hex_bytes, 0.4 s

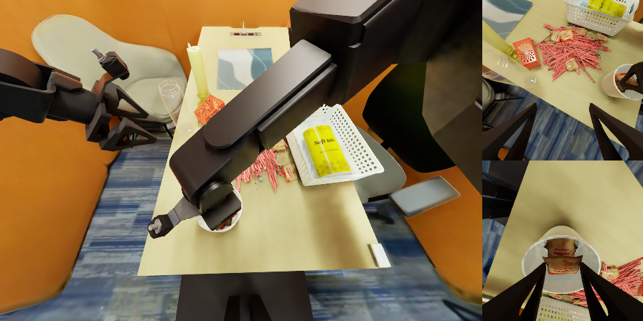R -50 349 89, -1 100 1, -60 -1 80, 53. L -207 257 238, 54 79 30, 49 -1 -87, 82. Base. Camera 444, 1 86 51, 100 -1 0

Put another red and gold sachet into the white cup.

82E7E288E82081E7F97F78008008008008008002F3800800800
